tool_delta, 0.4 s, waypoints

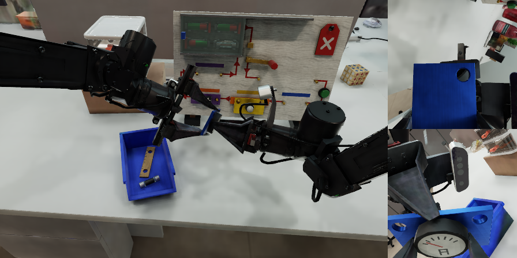R 55 324 373, -94 -3 33, 26 54 80, 44. L 31 315 376, 86 50 8, 43 -80 41, 52. Camera 483, 1 67 74, 100 -1 0

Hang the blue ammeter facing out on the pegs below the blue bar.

R501500500499500500489 L500500500500500500515
